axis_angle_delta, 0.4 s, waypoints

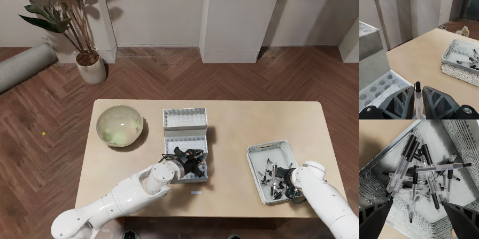R 492 -425 106, 30 -4 -95, 40 91 9, 70. L 543 -59 201, 62 -61 -49, -70 -71 -1, 9. Camera 68 8 1300, 50 2 -87, 6 -100 0

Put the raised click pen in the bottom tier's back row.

right position: 0.4 0.2 -0.7; rotation: -0.37 0.56 -0.74 9.2; gripper: 7.0
left position: 0.6 0.4 -0.5; rotation: 0.42 -0.25 0.87 1.3; gripper: 0.0
